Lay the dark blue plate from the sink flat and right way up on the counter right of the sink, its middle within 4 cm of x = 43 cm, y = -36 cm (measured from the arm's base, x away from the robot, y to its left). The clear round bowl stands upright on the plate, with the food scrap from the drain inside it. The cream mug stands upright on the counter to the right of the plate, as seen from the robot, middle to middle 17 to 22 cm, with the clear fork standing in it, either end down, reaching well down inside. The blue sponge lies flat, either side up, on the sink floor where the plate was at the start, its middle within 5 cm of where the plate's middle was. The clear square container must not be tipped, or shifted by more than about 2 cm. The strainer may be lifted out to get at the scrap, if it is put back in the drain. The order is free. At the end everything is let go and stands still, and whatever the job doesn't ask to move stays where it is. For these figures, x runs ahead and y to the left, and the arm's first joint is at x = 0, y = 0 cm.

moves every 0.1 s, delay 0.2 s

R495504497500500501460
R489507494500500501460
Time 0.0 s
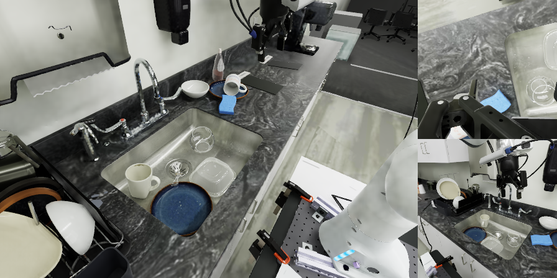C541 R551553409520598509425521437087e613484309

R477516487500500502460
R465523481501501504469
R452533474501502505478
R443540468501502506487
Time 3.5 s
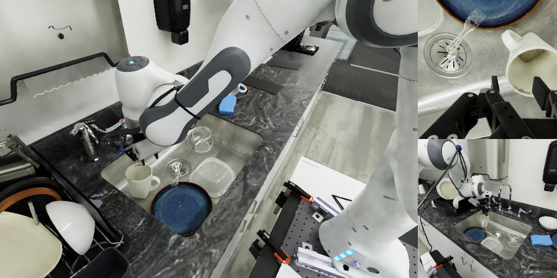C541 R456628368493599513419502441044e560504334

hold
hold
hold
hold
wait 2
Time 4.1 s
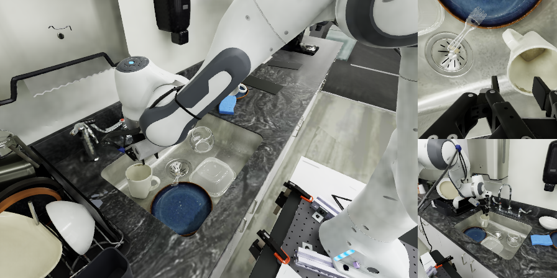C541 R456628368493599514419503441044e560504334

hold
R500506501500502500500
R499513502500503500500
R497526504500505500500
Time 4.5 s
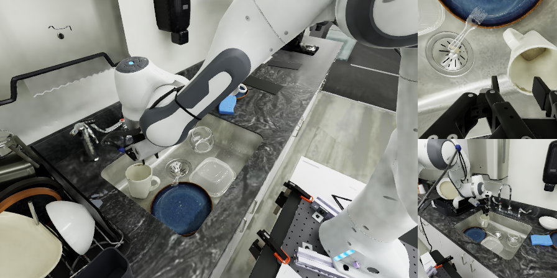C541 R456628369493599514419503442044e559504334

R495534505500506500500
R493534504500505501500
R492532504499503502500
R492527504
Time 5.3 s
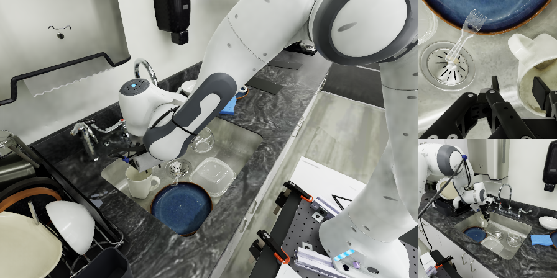C541 R457642370496599514415504447044e553511336

R495510501
R495510502
R495511502
R495509501
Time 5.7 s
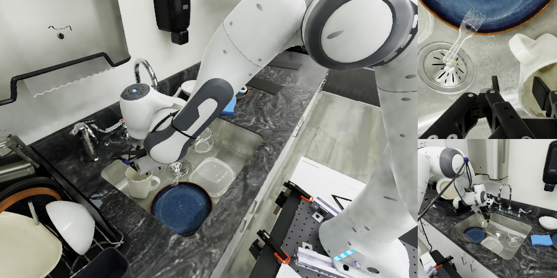C541 R456646371496599514415504447044e552513337

R496507501
R496504500
R496502500
R496501500
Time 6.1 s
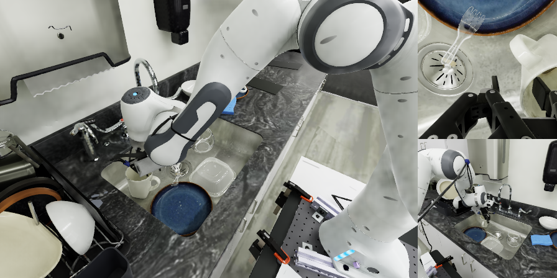C541 R456648371496599514415504447044e551514337

R497501500
R498501500
hold
hold
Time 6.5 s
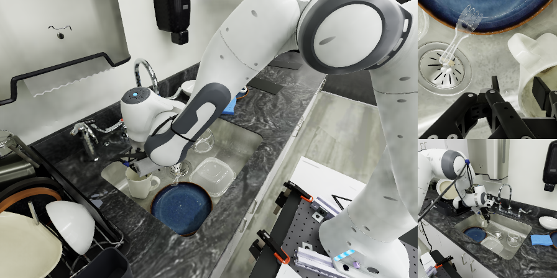C541 R455648371495599514415503447044e550514338

hold
R500501500500500500460
R500501500500500500460
R500501500500500500460
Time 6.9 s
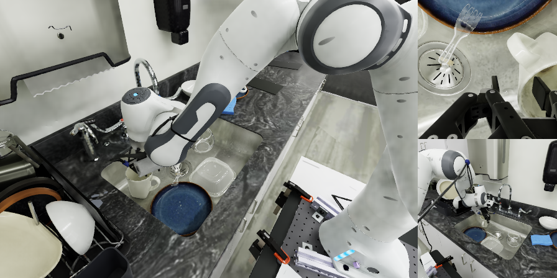C541 R455648371494599514415503447042e550514338

R500500500500500500467
R500500500500500500476
R500500500500500500485
R503502500500500499488
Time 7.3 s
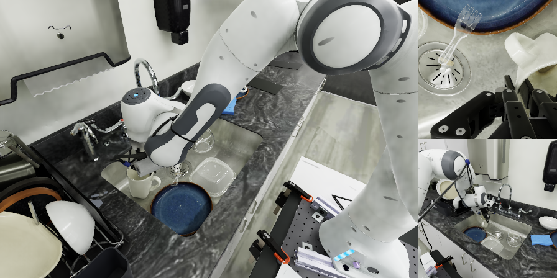C541 R454648371494599514415502447011e550514338

R504503500500500499489
R504503500500500499489
R504503500
R504503500
R504503500
R504503500
R505496499
R505489498
R507473497
R509457496
R514435493
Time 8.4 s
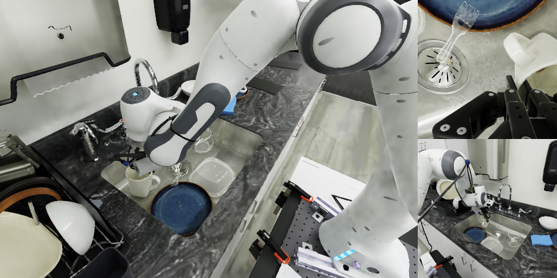C541 R454647372493599515415502447010e551513337

R519419489499500498492
R522406484499500499492
R526399480498499500492
R528407480
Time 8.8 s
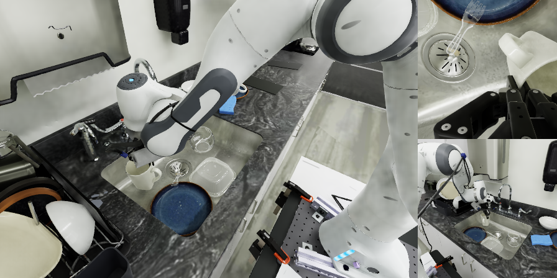C541 R456632372495599517414504449008e557507334

R530418481497498500492
R527438484497497500492
R522453486497497501492
R515469489498497501492
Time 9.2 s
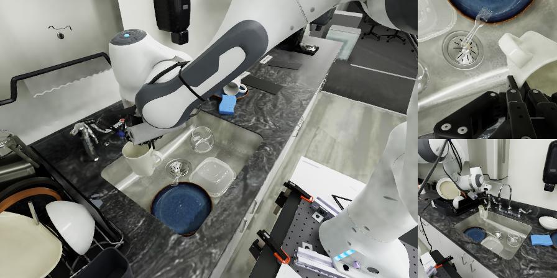C541 R460612369495598517414505450008e567498329

R511479490498497501492
R507484491497497500492
R505485492497498500492
R504483493497498501492
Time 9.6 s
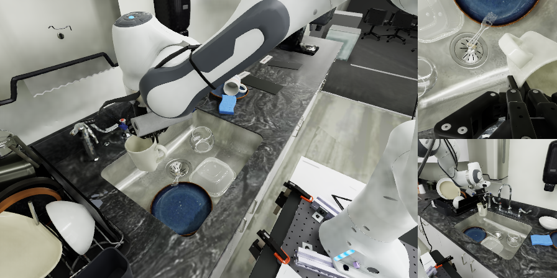C541 R464606368495598517414505449008e572494327

R503483493497498501492
R503483493498498501492
R503483493498497501492
R503483493498497501492
R502483493498497501492
R502482493498497501492
R502482493498497501492
R502482493498497501492
R509481496498497501492
R515480499498497502492
R531479507498498502492
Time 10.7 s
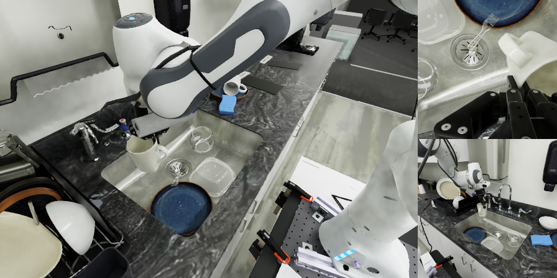C541 R464606367496599516414505449008e573493326

R543479513498499502492
R559478522498499503492
R569477528499498504492
R576476535499498505492
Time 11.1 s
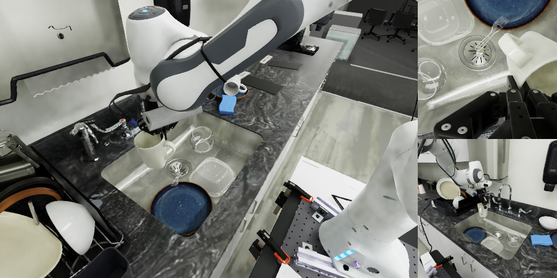C541 R472604371496599515414505449008e578491325

R580477537499498505492
R579478540500498506492
R576479541500498506492
R572481543500498506492
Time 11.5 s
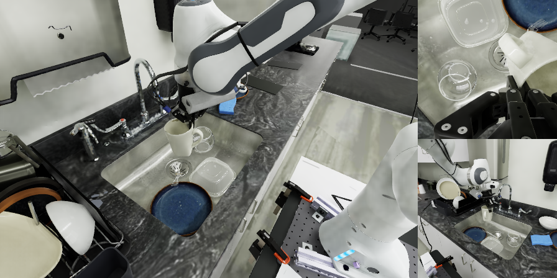C541 R497600385496599513414503449008e592486321

R568483545500498506492
R564485549501498506492
R561486552501498506492
R558488555501498506492
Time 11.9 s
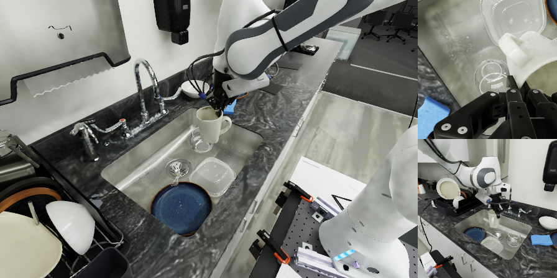C541 R517598398494599512414501449008e602485318

R556488557501498506492
R555489560501498506492
R553489562501498506492
R551489566501498505492
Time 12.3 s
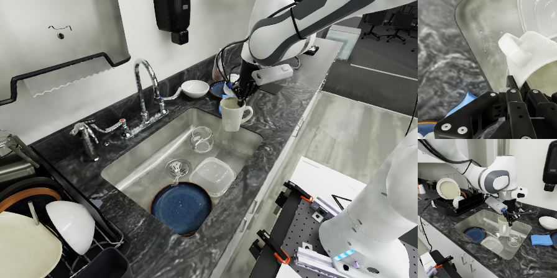C541 R538597415492599511414499449008e606484319

R550491570502498505492
R550493572501498504492
R550494573501498503492
R551494574
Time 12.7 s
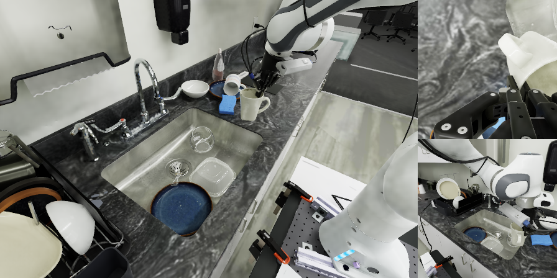C541 R557596432487599511414495449008e607485323

R551494574500498502492
R551493575
R552494576500498502492
R552494577500498502492
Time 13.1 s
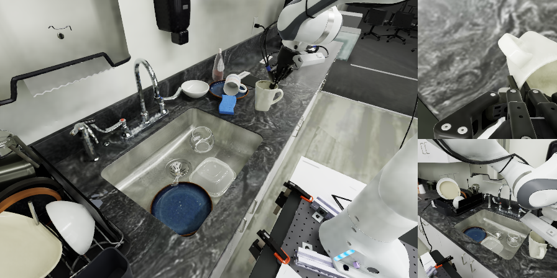C541 R576596451485598512414493449008e603487334

R553495577500497502492
R551498577500497502492
R550502576500497502492
R540513568500497502492
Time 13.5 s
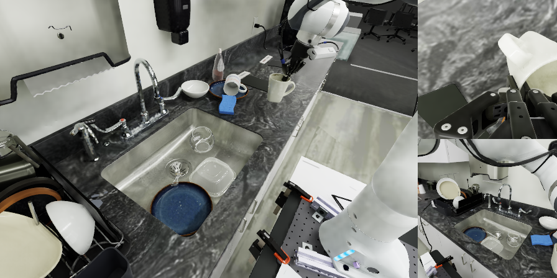C541 R594596469484598511414492450008e600493348

R530522560500497502492
R517531548500497502492
R508536540500497502492
R500530529501497502492
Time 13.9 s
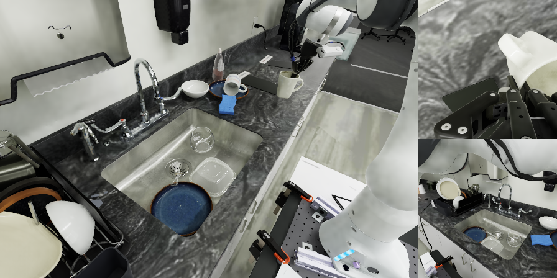C541 R611602486484598511414491450008e600505365

R496522521501497502492
R494508516502497503492
R500500500500500500492
R500500500
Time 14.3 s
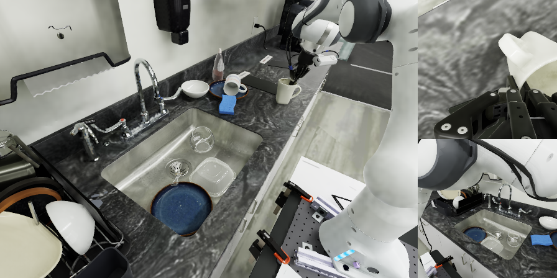C541 R612612490484598509414491449008e600511372

hold
hold
R500500500500500500540
R500500500500500500540
R500500500500500500540
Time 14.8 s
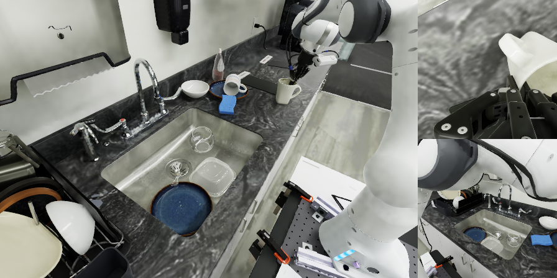C541 R612612491484598509414491449008e600511372

R500500500500500500532
R500500500500500500524
R500500500500500500515
R500500500500500500507
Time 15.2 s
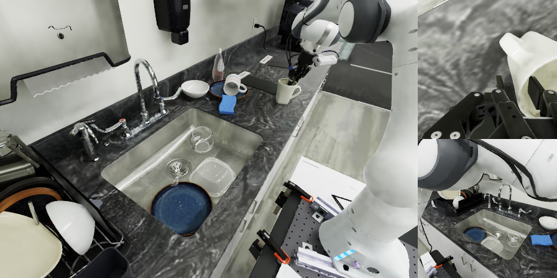C541 R612612491484598509414491449043e600511372

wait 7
R501493499
R502486499
R500472495
R499459492
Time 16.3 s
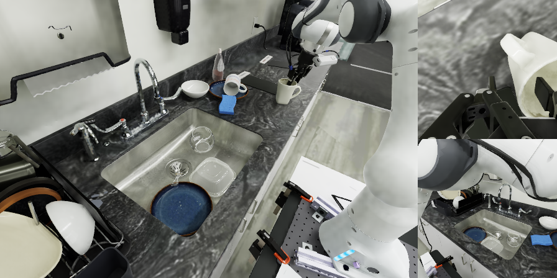C541 R613611490485598509414491449050e600511371

R488456483499502501500
R478458476499504500500
R460468464498506499500
R446478453497507499500
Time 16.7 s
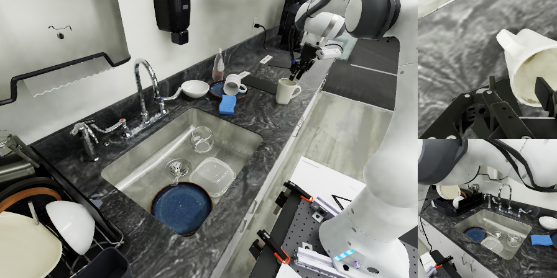C541 R612601489485598509414492450050e600507367

R435485444497508499500
R432488440498508499500
R433490438499509499500
R436492436500510499500
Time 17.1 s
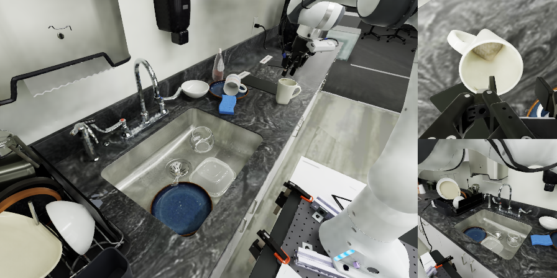C541 R593595477488599506410492457050e597499357

R438495435500510500500
R439498435500510500500
R439502435500510500500
R439504435500510500500
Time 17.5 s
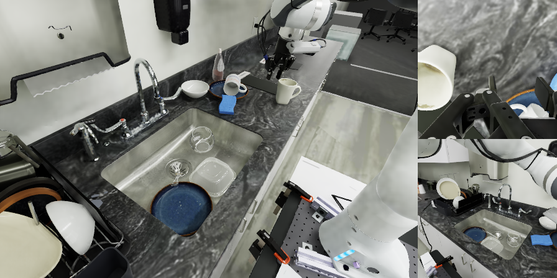C541 R575594463491599505407493464050e596493345

R440507435500510500500
R441509436500510500500
R443511436500510500500
R444511437500510500500
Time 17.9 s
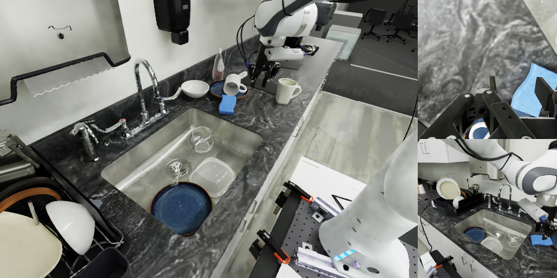C541 R554596444494600504404495473050e597489336

R444511438500510500500
R444511440500510500500
R444511441500510500500
R444511442499510500500
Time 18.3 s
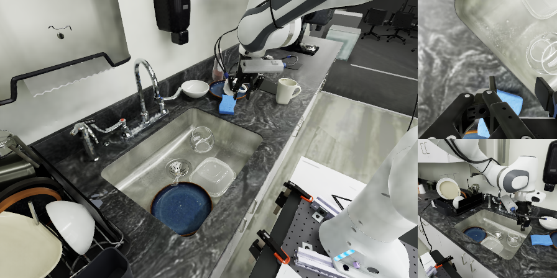C541 R533601423496600503402497482050e596487330

R444512442499510500500
R443512443499510500500
R443515445499510499500
R442519447499511499500
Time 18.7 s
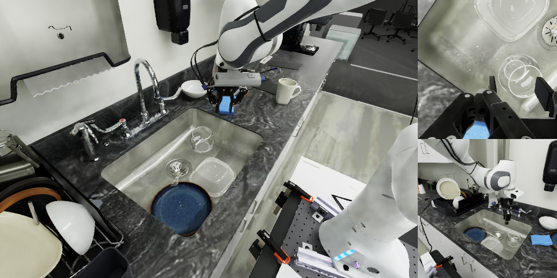C541 R514604404498600502400498491050e593487327

R442528449499511498500
R441534452499511498500
R444545456499509499500
R446553459499508499500
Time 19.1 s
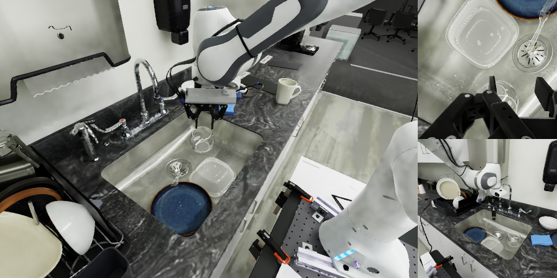C541 R500608387499600501400499499050e587488326

R453562465499505499500
R457568468499504499500
R465565476
R471561482
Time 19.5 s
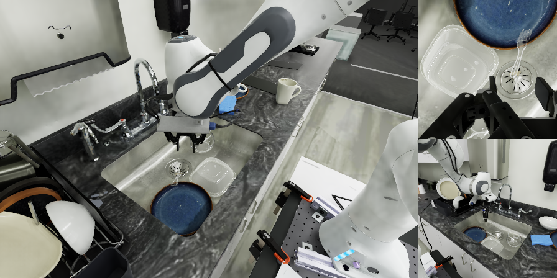C541 R486623372500600500400500505050e575493328

R478548490
R483536495
R488521500
R491510503
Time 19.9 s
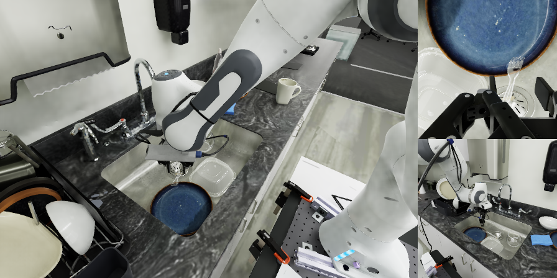C541 R479641364501600499400501506050e563500330

R493504504
R494502504
R495502503
R496503503
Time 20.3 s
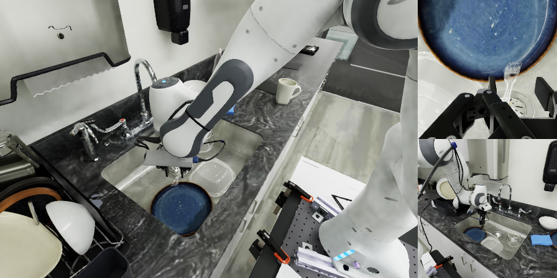C541 R477643364501600499400501506050e561502331

R497503502
R498503502
R499503502
R500502502
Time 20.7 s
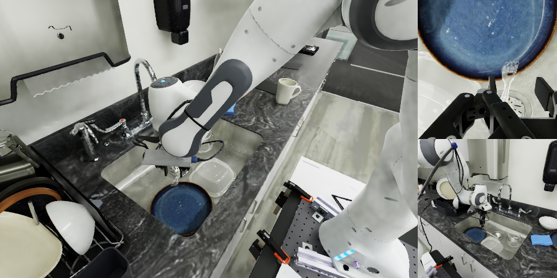C541 R477643364500600499400500507050e560502331

hold
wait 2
R500502501502500500500
R500503500504500500500
R500507499508500500500
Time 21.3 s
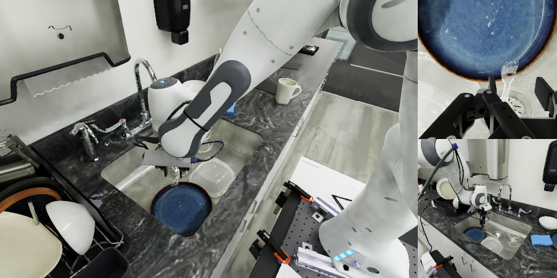C541 R476644364501600499400501507050e560503331

R500510497511500500500
R502513496514499499500
R504516495516499499500
R504517496515500499500
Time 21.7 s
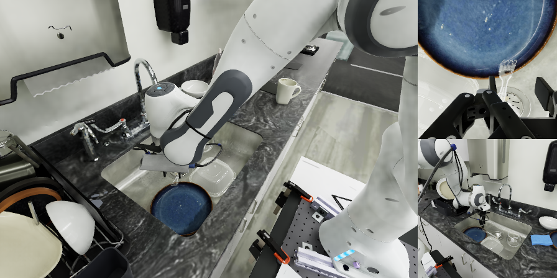C541 R475645365501600508400500507050e558504328

R504519497514500500500
R504520501509500500500
R504520504505500500500
R505518507
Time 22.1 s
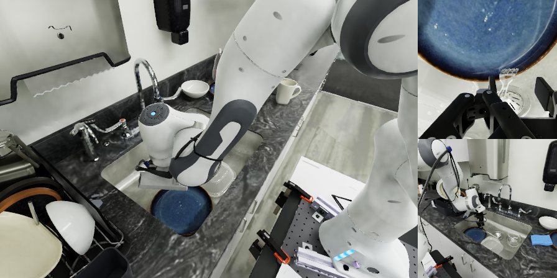C541 R475650363502597523400500506050e553506322

R504514508
R502510507
R500508505
R499508504
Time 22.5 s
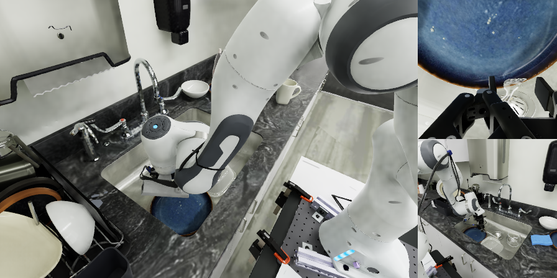C541 R476656364502597526400501507050e550509321

R500509505
R500510505
R500508505
R500505504
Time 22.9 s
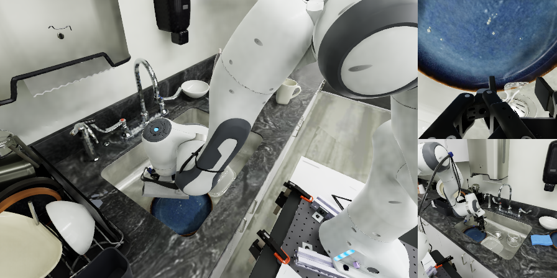C541 R476659365502597526400500507050e549511321

R500502503
R500500503
R500500503
R501500503
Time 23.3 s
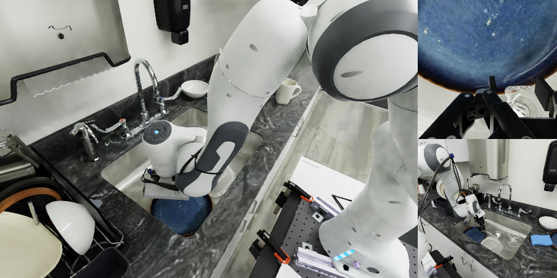C541 R476660365502596526400500506050e548512321

R501500502
R501500502
R501500502
R501500502
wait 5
R501500498
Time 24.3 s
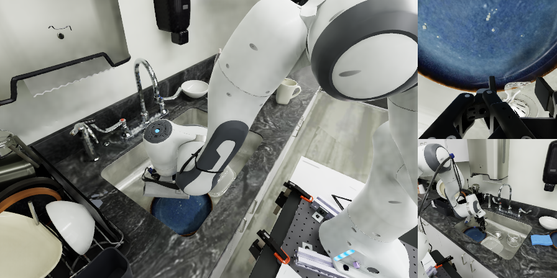C541 R476660366502596526400500507050e548512321

R501500498499500500460
R501500498499500500460
R501500498499500500460
R501500498499500500461
R501500498499500500471
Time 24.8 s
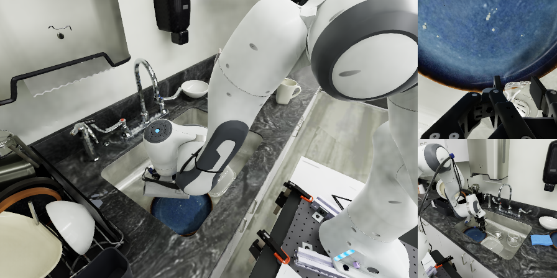C541 R476660366502596526400500507034e548512321

R501501498499499500474
R501500497499499500474
R501500498499499500474
R501500498
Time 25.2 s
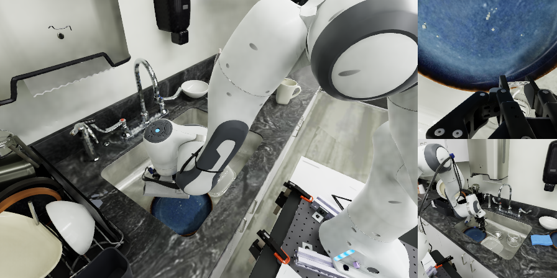C541 R476660366502596526400500507025e548512322

R501500498
R501500498
R501500498
R501494498
R501488498
R502473497
R502459497
R506439497
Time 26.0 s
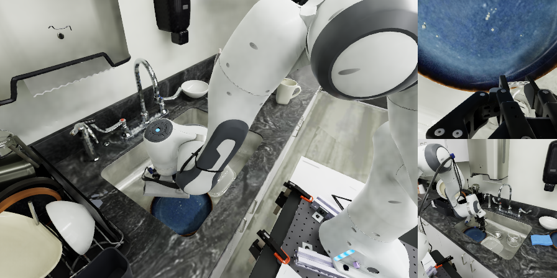C541 R476659366501597526400500506025e549511322

R510424496
R516414495
R521409494
R527411493
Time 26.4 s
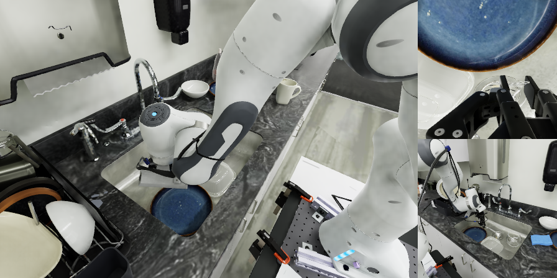C541 R474642367500596527400498505025e558503321

R531415493
R532427493
R530438493
R526455493
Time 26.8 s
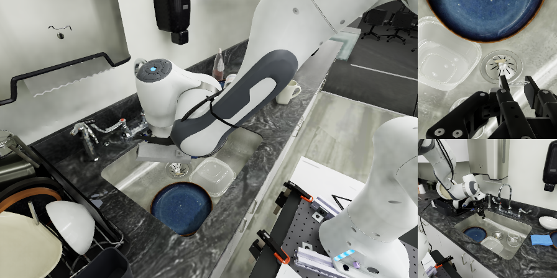C541 R477620367500596527400498505025e572493320

R521467494
R516481494
R512490495
R509495496
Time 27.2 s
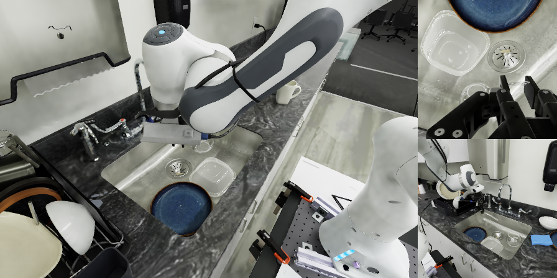C541 R483606366500596526400498505025e584488319

R508496497
R507496497
R507495497
R507495497
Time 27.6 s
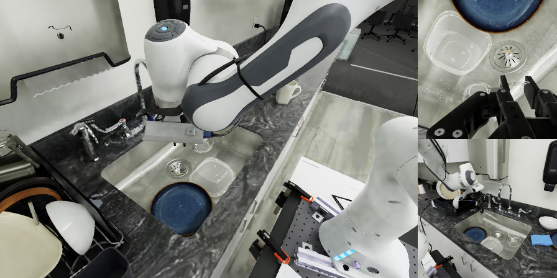C541 R484606366500597526400498505025e585488319

R507495498
R507495498
R506495498
R506495498
R506495498
R506495498
R511492502499503499490
R514489507499504500490
R522483518497508502490
R530480528495512503490
R542473540493516505490
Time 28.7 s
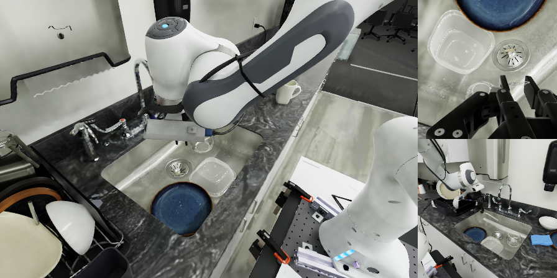C541 R486604367501597526400499507025e587487319

R549469547492519507490
R555465551491520508490
R557465551490521509490
R557466551490521509490
